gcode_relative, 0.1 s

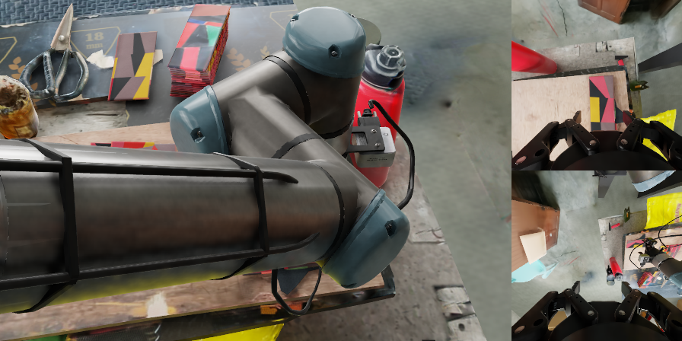R 375 -368 415, 49 0 -87, 1 100 1, 87. L 445 -62 44, 0 0 -100, -100 -5 0, 88. Camera 1 5 716, 63 -1 -78, -1 -100 0

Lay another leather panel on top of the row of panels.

T2 G91 G1 X0.5 Y0.1 Z0.1 A0.1 B0.1 C0.0 S87.6
